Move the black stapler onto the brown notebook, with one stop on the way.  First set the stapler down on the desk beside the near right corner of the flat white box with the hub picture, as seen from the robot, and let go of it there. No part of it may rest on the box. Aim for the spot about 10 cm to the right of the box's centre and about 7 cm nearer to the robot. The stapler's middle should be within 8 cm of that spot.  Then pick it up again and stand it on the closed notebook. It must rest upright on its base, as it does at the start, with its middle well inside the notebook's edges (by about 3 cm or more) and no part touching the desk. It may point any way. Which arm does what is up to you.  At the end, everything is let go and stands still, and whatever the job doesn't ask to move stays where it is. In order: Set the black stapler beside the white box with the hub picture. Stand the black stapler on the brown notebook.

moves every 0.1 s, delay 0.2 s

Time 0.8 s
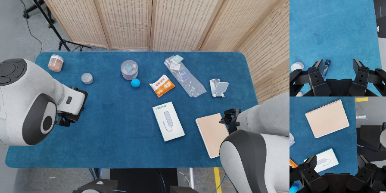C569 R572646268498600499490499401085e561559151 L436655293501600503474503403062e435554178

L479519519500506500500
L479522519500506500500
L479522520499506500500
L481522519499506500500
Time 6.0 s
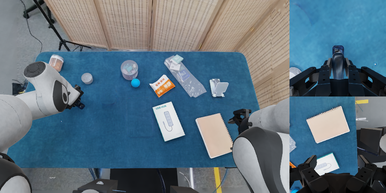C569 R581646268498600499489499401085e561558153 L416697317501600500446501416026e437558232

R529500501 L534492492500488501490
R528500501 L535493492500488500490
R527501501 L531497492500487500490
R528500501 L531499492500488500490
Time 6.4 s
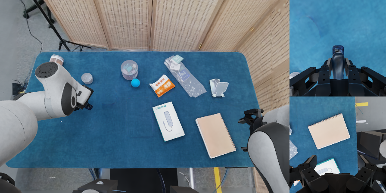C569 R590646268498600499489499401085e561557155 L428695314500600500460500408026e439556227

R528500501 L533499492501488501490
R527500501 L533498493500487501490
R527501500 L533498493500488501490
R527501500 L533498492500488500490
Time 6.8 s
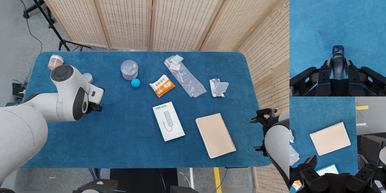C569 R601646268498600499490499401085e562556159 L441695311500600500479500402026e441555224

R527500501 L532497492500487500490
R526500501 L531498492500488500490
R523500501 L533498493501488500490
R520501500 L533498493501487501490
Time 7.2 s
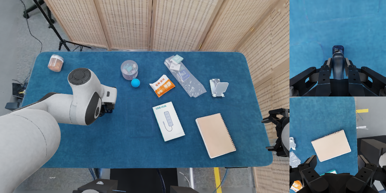C569 R612646268498600499489499401085e564554163 L455695308500600499497499400026e444555222

R518501500 L533498492500488501490
R515501500 L533498492500488500490
R512500501 L532498493500487500490
R511500501 L532498494500488500490
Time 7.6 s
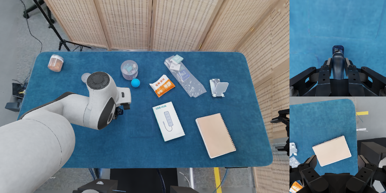C569 R620646268498600499489499401085e565553166 L469695305500600500515500401026e446555221

R508500500 L534499494500488500490
R503501500 L534499494500487501490
L532500494500487501490
L533499493500488501490
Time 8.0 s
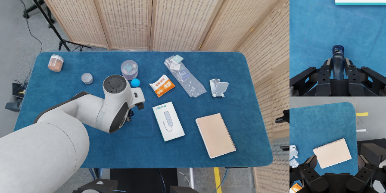C569 R623646268498600499489499401085e566553168 L481695302501600500531500405026e449555221

L533499494500487500490
L532499494500488500490
L533499494499488500490
L533499493499487501490
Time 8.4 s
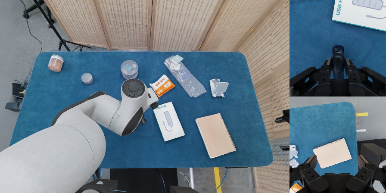C569 R623646268498600499490499401085e566553168 L497695299500600500551500414026e453556222

L533499494500488501490
L534499493500488501490
L533499494500487500490
L532499495500488500490
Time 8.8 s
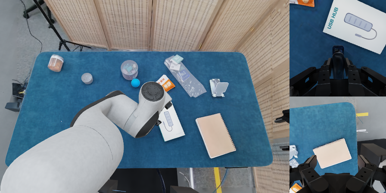C569 R623646268498600499490499401085e566553168 L510695296500600500566500425026e457557223

L533499494500488501490
L533499493500487501490
L533498494500488501490
L533499493500488501490
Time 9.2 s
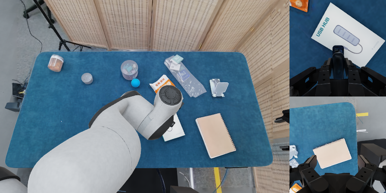C569 R623646268498600499490499401085e566553168 L524695293500600500579500438026e462559225

L533499494500487501490
L533499495500488500490
L533499494500488500490
L533499494500487501490
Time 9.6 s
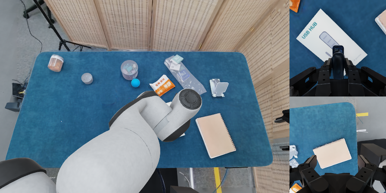C569 R623646268498600499490499401085e566553168 L538695289500600500589500454026e468562226

L533499493500488501490
L532500494500488501490
L526501497500489501490
L523501498500491501490
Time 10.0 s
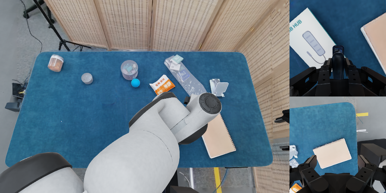C569 R623646268498600499490499401085e566553168 L552695286501600499596499471026e475565227

L520500497501493501490
L512499498501495500490
L508503499500496501490
L506505501500496500490
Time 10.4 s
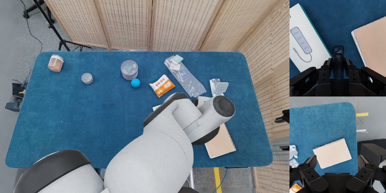C569 R623646268498600499490499401085e566553168 L561696284500600500599500483026e480569228

L507506500500497500490
L507504499500497500490
L505503500500497501490
L506504501500497501490
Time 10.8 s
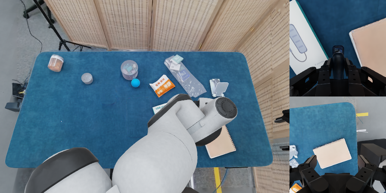C569 R623646268498600499490499401085e566553168 L564698284500600499599500488026e482570229

L506504500501497500490
L504502500
hold
hold
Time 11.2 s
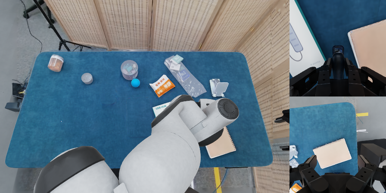C569 R623646269498600499490499401085e566553168 L566700284500600500600500492026e484572229

hold
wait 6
L499504499499498501490
L498509499500497500490
L500513500
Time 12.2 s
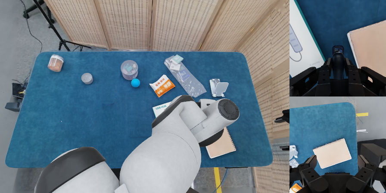C569 R623646269498600499490499401085e566553168 L566700284500600500600500493026e484572229

L501514500500499499490
L501511500
L502508501
L502506501
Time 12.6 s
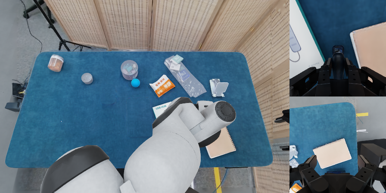C569 R623646269498600499490499401085e566553168 L565705283500600500600500495026e485573230

L501507501
L501508501
L501508501
L502505500
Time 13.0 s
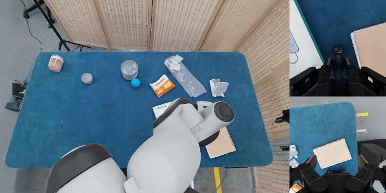C569 R623646269498600499490499401085e566553168 L565707284500600500600500495026e486575231

L502501500
hold
hold
L501501500500499500528
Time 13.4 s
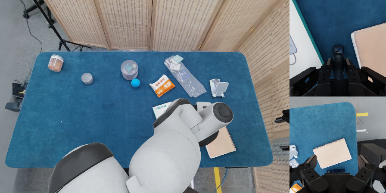C569 R623646269498600499490499401085e566553168 L565708284500600500600500495026e487575231

L501500500500499500528
L501500500500500500528
L500499500500500500520
L499492500500500500510
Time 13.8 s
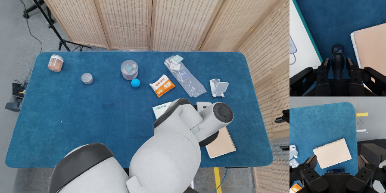C569 R623646269498600499490499401085e566553168 L565708284500600500600500496039e487575231

L499484500
L499475500
L498472499
L498484499
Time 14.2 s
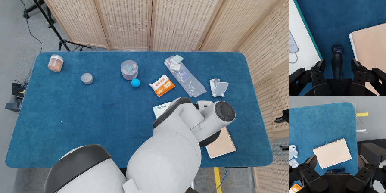C569 R623646269498600499490499401085e566553168 L566704284500600500600500496054e486574230

L498496499
L499504499
L501502500
hold
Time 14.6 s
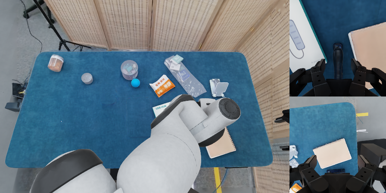C569 R623646269498600499490499401085e566553168 L565698284500600500600500496054e483571228

hold
hold
hold
L499507500
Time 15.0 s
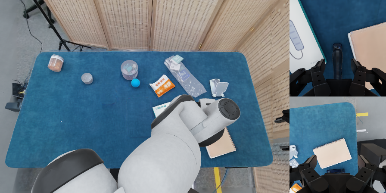C569 R623646269498600499490499401085e566553168 L566699284500600500600500496054e484571228

L499513501500499500500
L500517502
L502514502
L502509501
L502507501
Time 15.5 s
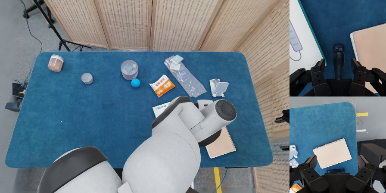C569 R623646268498600499490499401085e566553168 L565703284500600500600500497054e485573229

L501509502
L501509502
L501508501
L502505501500499500460
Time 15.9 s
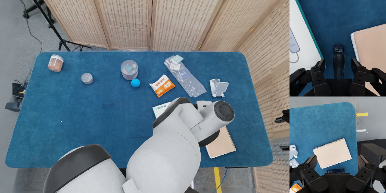C569 R623646268498600499490499401085e566553168 L565706284500600500600500497054e486574230

L502503501500499500460
L502502501500500500460
L501501501500500500460
L500501501500500500470
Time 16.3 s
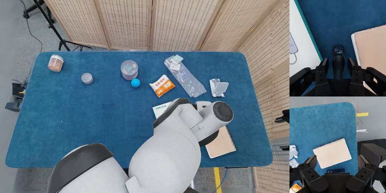C569 R623646268498600499490499401085e566553168 L565708284500600500600500497035e487575231

L500501501500500500474
L500501501500500500474
L500501501500500500474
hold
L500492500
L500482500
L505469500
L509463499
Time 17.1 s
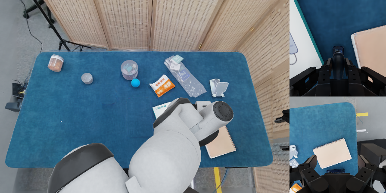C569 R623646269498600499490499401085e566553168 L565707285500600500600500497026e487575230

L522476500
L532491500
L531500501
L531500502
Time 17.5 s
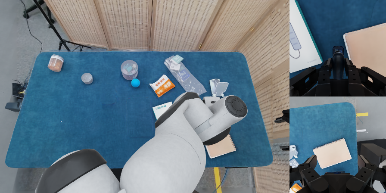C569 R623646268498600499490499401085e566553168 L571695285500600500600500497026e485573228

L531496503
L530497502
L530501501
L527501502
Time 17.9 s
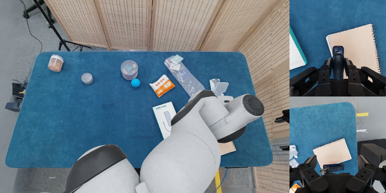C569 R623646268498600499490499401085e566553168 L584696286500600500600500497026e492580230

L526499503
L515499501
L507504501
L504508501
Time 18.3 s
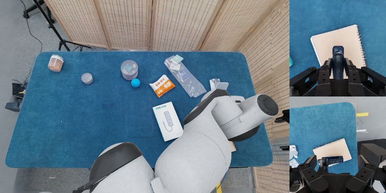C569 R623646268498600499490499401085e566553168 L595697286500600500600500497026e498588232

L506510501
L506508501
L504503500
L502503501
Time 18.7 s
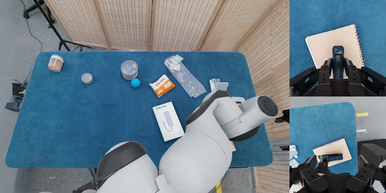C569 R623646268498600499490499401085e566553168 L597701286500600499600500497026e500591233

L501504500
L501506500
L501505500
L501502500
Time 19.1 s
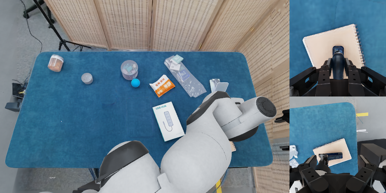C569 R623646268498600499490499401085e566553168 L597704286500600499600500497026e501593233

hold
hold
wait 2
L501500500500500500536
L501500500500500500536
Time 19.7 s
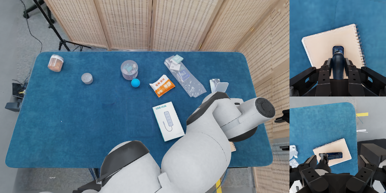C569 R623646268498600499490499401085e566553168 L597705286500600500600500497026e502594233

L501499500500500500536
L499497501500500500527
L499489501500500500518
L498484500500500501508
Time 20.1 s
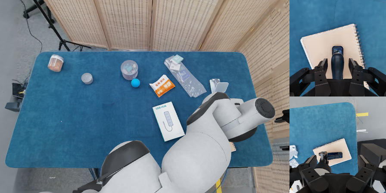C569 R623646268498600499490499401085e566553168 L598705286500600500600500497044e502594233

L498475499
L498470499
L498470499
L498473499
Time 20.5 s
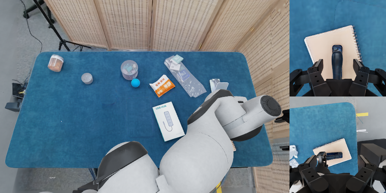C569 R623646268498600499490499401085e566553168 L598698287500600500600500497062e500591232

L498486499
L498495500
L498501500
hold
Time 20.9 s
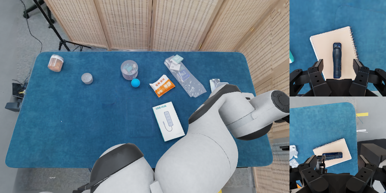C569 R623646268498600499490499401085e566553168 L598689286500600500600500497062e498587231

hold
hold
hold
hold
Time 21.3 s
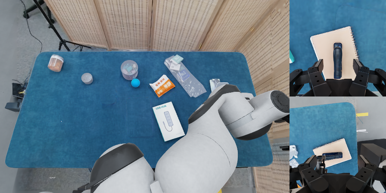C569 R623646268498600499490499401085e566553168 L597689287499600500600501497062e498587231

hold
hold
hold
hold
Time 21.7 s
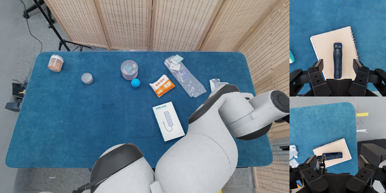C569 R623646268498600499490499401085e566553168 L597689287499600500600501497062e498587231

hold
hold
hold
hold
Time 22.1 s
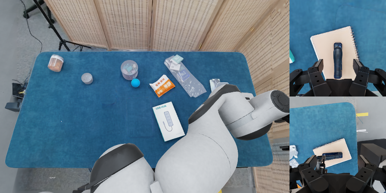C569 R623646268498600499490499401085e566553168 L597689286499600500600501497062e498587231

done
